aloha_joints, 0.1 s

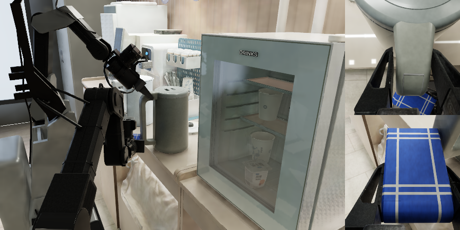R joints 60 155 -59 -76 2 0, 281 169 55, 45 84 -30, 88 -47 0, 52. L joints -27 102 -53 1 16 -21, 362 191 222, 70 -1 -72, -1 -100 1, 35. Camera -4 -720 494, 43 84 -33, 89 -45 1
[-0.467, 1.787, -0.928, 0.020, 0.275, -0.374, 0.38, 1.051, 2.708, -1.026, -1.324, 0.042, 0.002, 0.57]

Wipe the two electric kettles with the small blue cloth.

[-0.476, 1.799, -0.906, 0.054, 0.262, -0.372, 0.00, 1.047, 2.755, -1.031, -1.368, 0.026, 0.011, 0.12]
